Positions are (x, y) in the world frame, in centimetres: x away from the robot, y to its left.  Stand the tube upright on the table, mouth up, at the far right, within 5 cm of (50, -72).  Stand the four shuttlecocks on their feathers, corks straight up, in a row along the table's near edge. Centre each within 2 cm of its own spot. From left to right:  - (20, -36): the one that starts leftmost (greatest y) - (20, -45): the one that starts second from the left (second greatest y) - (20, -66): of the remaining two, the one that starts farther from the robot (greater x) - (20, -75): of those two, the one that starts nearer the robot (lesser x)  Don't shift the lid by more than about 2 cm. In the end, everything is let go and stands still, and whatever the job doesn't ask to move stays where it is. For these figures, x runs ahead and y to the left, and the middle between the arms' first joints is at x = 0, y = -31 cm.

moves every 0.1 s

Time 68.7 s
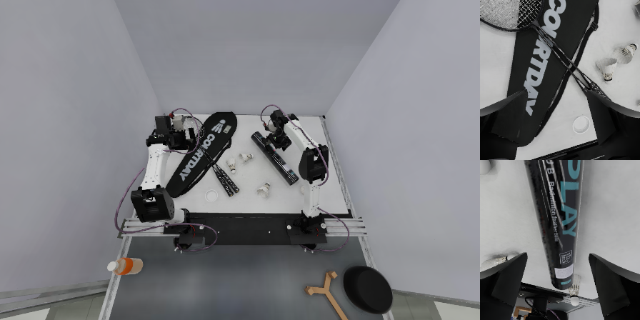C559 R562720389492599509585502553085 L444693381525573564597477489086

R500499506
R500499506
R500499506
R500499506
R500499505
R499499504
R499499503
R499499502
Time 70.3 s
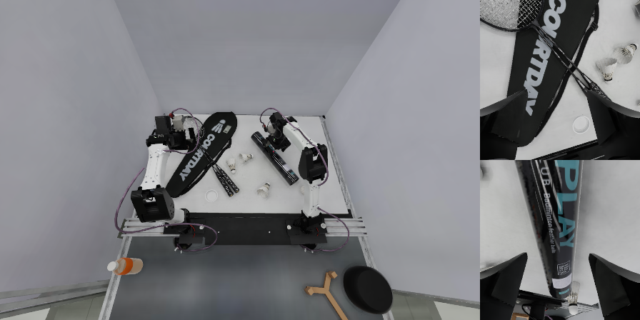C559 R562726390493599511584501554085 L444693381525573564597477489086

R492538504500498501500
R491535505
R492528505
R493522504
R494516504
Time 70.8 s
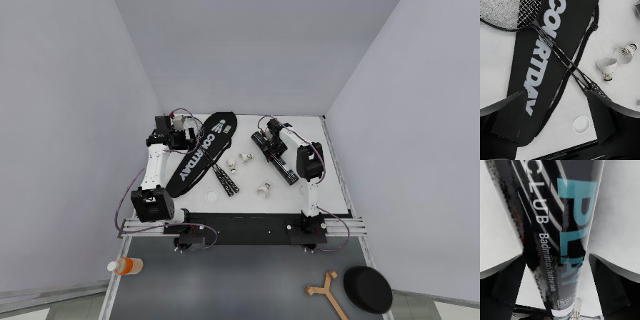C559 R561738391493599510584501555085 L444693381525573564597477489086

R494512502
R495508500501499501460
R496505498500499501460
R496503498500499501460
R496503498500499501460
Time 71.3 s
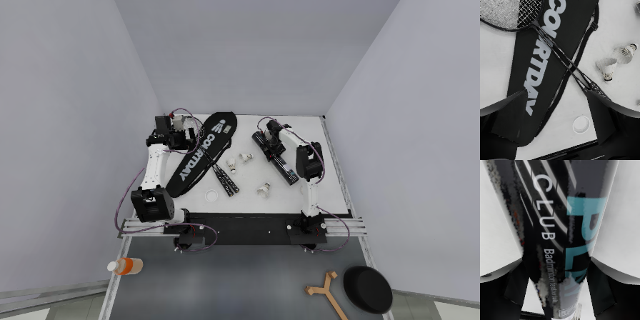C559 R560739392492599512584500555068 L444693381525573564597477489086

R497503498499499501460
R497503498499499501460
R497503498
R497503497500500500490
R497503497
R497503498
R497503497
R497503497
R497503497
R497503498
R497503498
R497503498
R497503498
R497503498
R497503498
R497503498
R497503498
R497496498
R497489498
R499470501501500502490
R500452503502501502490
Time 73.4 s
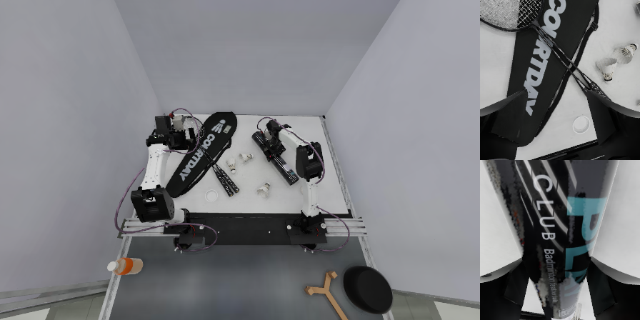C559 R560738392493599512584499555068 L444693381525573564597477489086

R511434515511505503490
R522421527520509505490
R535421533528514506490
R545421542535517507490
R549426546539519507490
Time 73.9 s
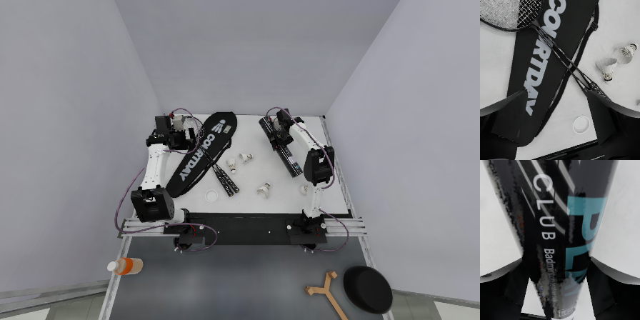C559 R568718401490593535589493546068 L444693381525573564597477489086

R546433546540519507490
R543435546542518507490
R542432546544518507490
R544428545546518507490
R546423545548518507490
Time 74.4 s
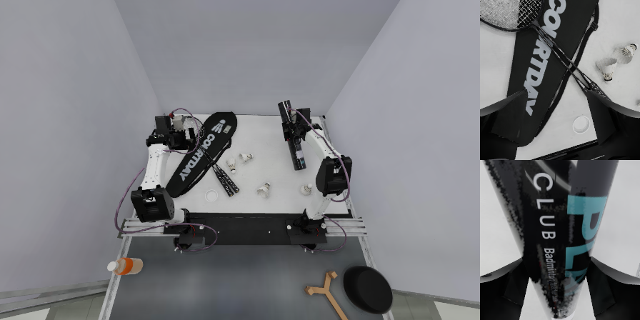C559 R584706412495572569596484523068 L444693381525573564597477489086

R548424541548518507490
R550426538548518507490
R550430532548517507490
R551431527548517507490
R552430519549516507490
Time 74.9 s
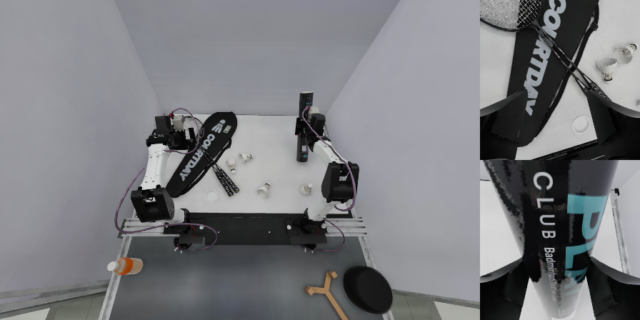C559 R601699420507540591599486498068 L444693381525573564597477489086

R552425514550515506490
R549423507549514504490
R547424501546513503490
R536438498540510502490
R527453496534507501490
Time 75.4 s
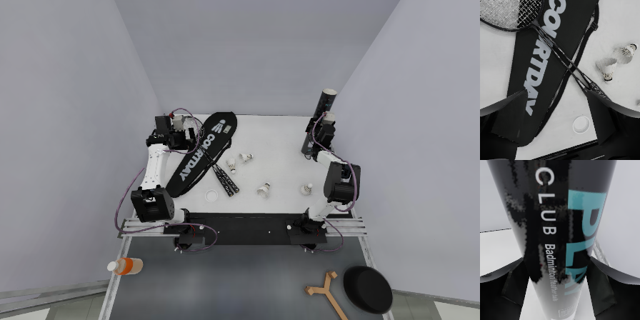C559 R616691421521505598598494480068 L444693381525573564597477489086

R517471497526505501490
R511487499519503501490
R509489501514502501490
R509485501513502500490
R509480500511502500490
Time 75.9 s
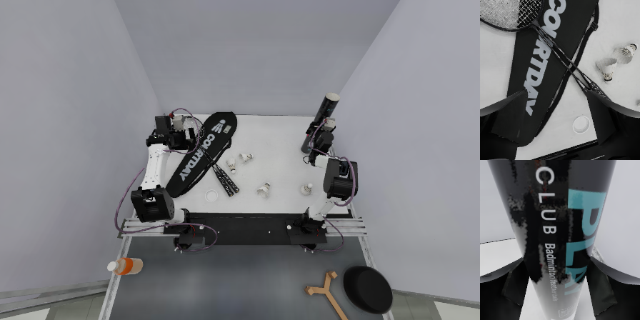C559 R618693421522494597597497478068 L444693381525573564597477489086

R508480500510502501490
R508480499509502501490
R508480500508502501490
R508481499508502501490
R509481500508502501490
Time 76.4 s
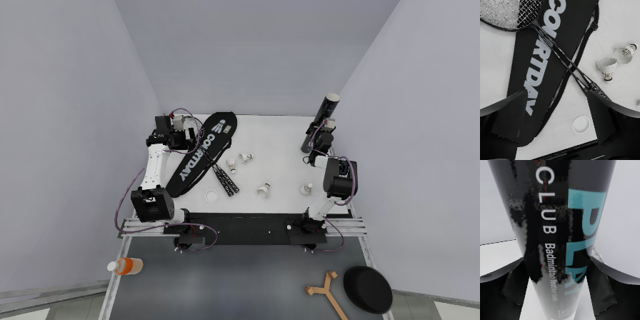C559 R618693421522493597597497478068 L444693381525573564597477489086

R509481500508502501490
R509481500508502501490
R508480500508502501490
R509481499507502501490
R508481499507502501490
R508480500507502501490
R508481499507502501490
R500500500500500500490
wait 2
R503499499
R505494500502501501490
R509485499506502501490
R511480499508502501490
R509480500508502501490
R508480500507502501490
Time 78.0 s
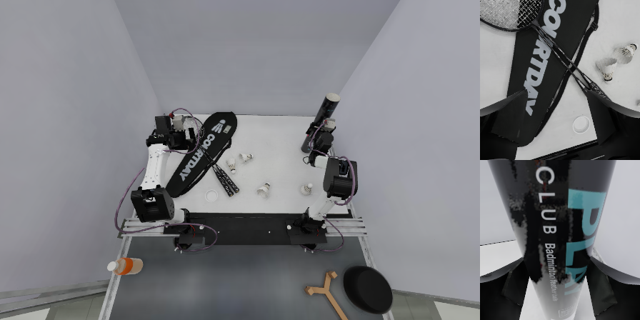C559 R618693421522492597597497477068 L444693381525573564597477489086

R507480500507502501490
R507481500507502501490
R507480500507502501490
R507481500507502501490
R507481500507502501490
R507481500507502501490
R507481500507502501490
R507481500507502501490
R506481500507501501490
R505483500506501500490
R502485501505500500490
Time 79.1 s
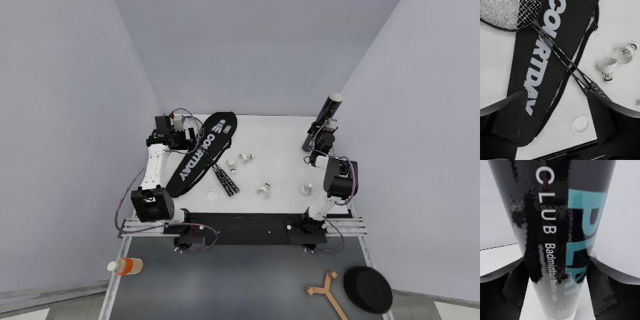C559 R620692421524490597597499476068 L444693381525573564597477489086

R500488501504500500490
R500489501503500500490
R500489501503500500490
R500490501
R500490501
R500490501
R500490501
R500490501
R500490501
R500491501
R500491501
R500492501
R500492501
R500492501
R500492501
R500492501
R500492501
R500492501
R500492501
R500492501
R500492501
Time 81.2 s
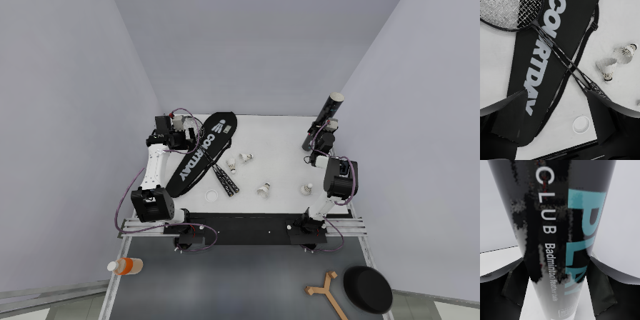C559 R620690421524488596597500476068 L444693381525573564597477489086

R500493501
R500495500
R500497500
R500498499
R500498499
R499498499
R499498499
R499501499
R499503498501500499490
R498508496502500499490
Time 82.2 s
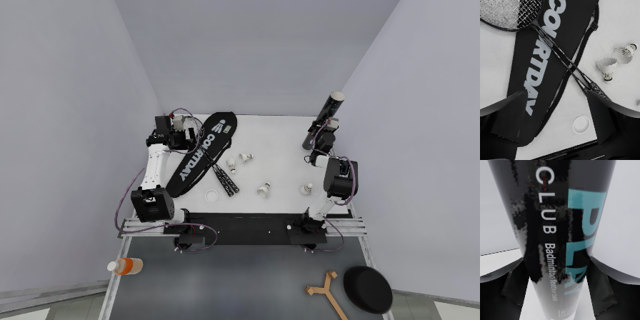C559 R620688421524486596597500476068 L444693381525573564597477489086

R498514495503500499490
R497523493502500499490
R497533492
R497536493497500499490
R497531494497500499490
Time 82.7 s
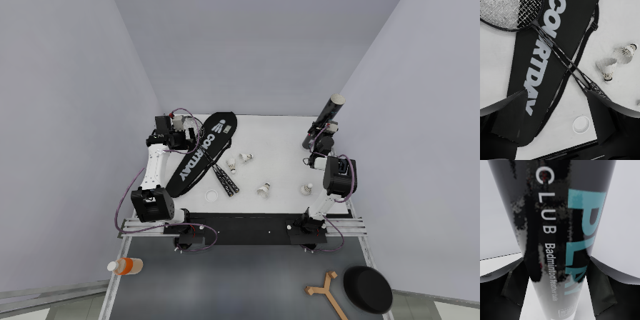C559 R620689420524479595597500475068 L444693381525573564597477489086

R497524495
R497522496496499500490
R497522496495499500519
R497524497494499500519
R497525497494499500518
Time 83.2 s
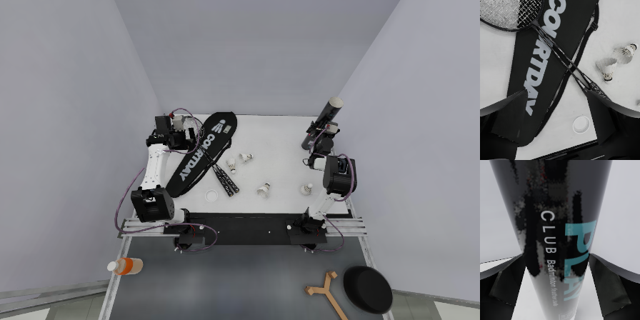C559 R620688420524475594597501475084 L444693381525573564597477489086

R497527497493500500500
R497529497492500501500
R497530497492500501500
R496530492491499501500
R494529486491499501500
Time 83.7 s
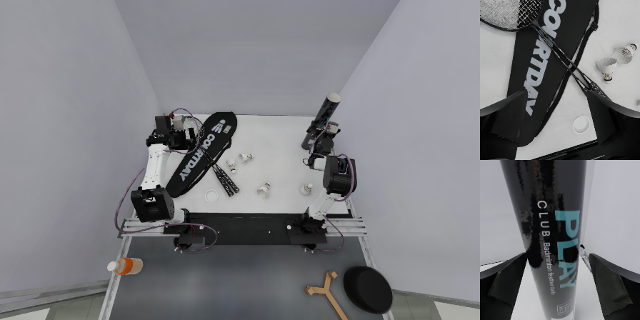C559 R620688419524475594597501475085 L444693381525573564597477489086

R490529472490499502500
R486522460490499502500
R484527456484499508500
R485538458477499513500
R481559468468497518500
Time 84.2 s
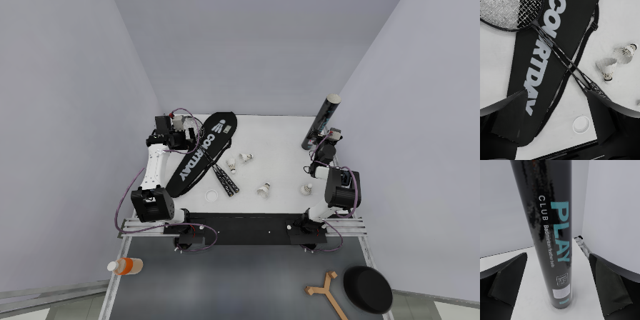C559 R617686406526480595597505475085 L444693381525573564597477489086

R478580473461496521500
R469592477456494523479
R462594477454492524479
R453584476454490524485
R447569476457489523500
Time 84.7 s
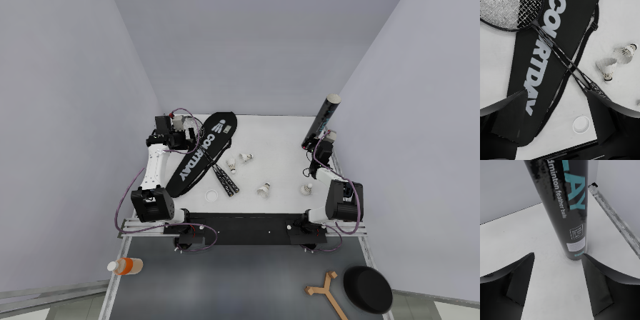C559 R608703401519521596595519476065 L444693381525573564597477489086

R442557472458488522500
R439554466458488522500
R440553458456490522500
R441551452455491521500
R443549445452493520500
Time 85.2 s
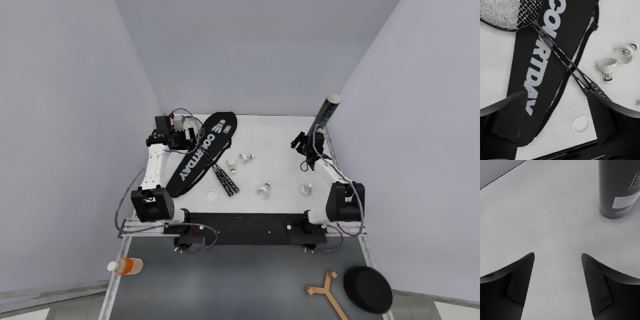C559 R588709396498554584592534480065 L444693381525573564597477489086

R445549440450494518500
R447548433447496516500
R449545427446497515500
R451538422445499512500
R454531419445500510500
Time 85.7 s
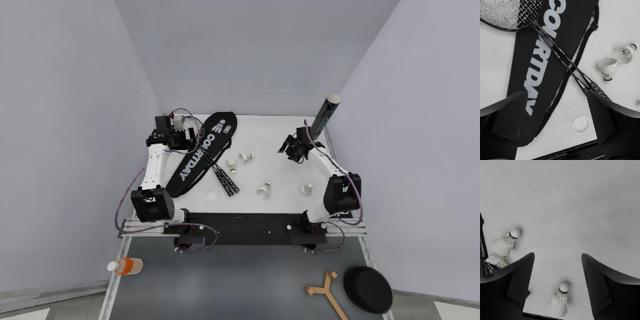C559 R569715383482584552586538468065 L444693381525573564597477489086

R456525415444500507500
R459519412443501505500
R462515409443502501500
R465510407443502498500
R472512411446503495500
